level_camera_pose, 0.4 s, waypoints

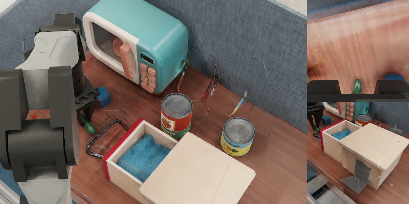R -150 832 494, -10 99 10, 80 1 61, 15. Camera 849, 0 84 55, 100 0 0
R463708374490599510580501561015

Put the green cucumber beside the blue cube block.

R463708374491599511580501560038
